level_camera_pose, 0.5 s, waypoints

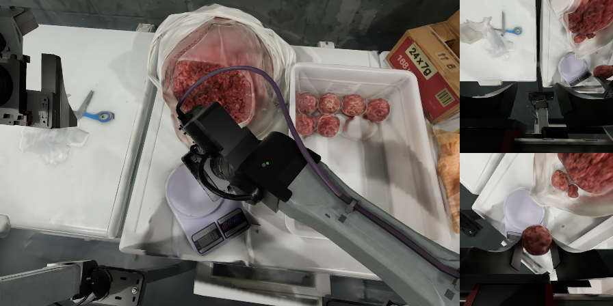R -18 528 163, -34 87 36, 76 2 66, 57. L -305 381 220, 8 88 46, 99 -2 -14, 87. Camera 691, 0 93 37, 100 0 0
R496632291466587536576502566057 L424595305508588546599498486087

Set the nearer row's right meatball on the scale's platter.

R479643292463582543578502563052
